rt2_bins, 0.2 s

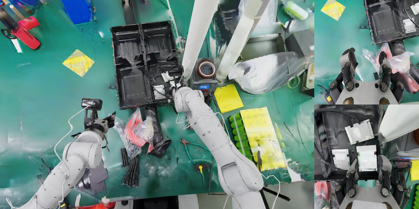R 624 -102 104, 52 9 -85, 17 -99 0, 56. L 467 222 203, 69 -3 -72, -4 -100 0, 65. Camera 315 -5 972, 25 0 -97, 1 -100 0

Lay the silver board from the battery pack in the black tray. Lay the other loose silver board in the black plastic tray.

0 128 128 128 128 128 128 221 128 128 128 128 128 128 118
